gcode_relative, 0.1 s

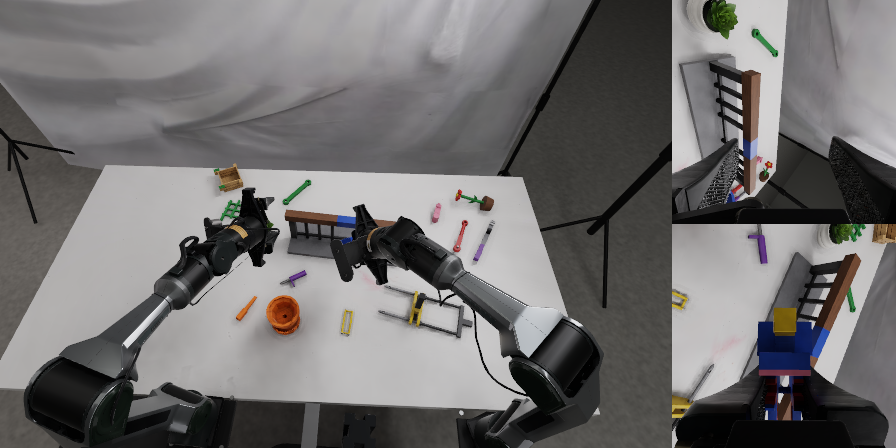R 331 -14 217, 47 27 -84, 77 34 54, 23. L 375 186 247, 81 -28 -52, 56 10 82, 74. Camera -98 10 910, 57 4 -82, 6 -100 0

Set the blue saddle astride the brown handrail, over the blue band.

T1 G91 G1 X9.9 Y2.9 Z3.3 A-5.4 B-3.8 C3.9 S8.0
T2 G91 G1 X-4.4 Y-3.2 Z2.5 A-5.4 B5.2 C1.1 S74.0
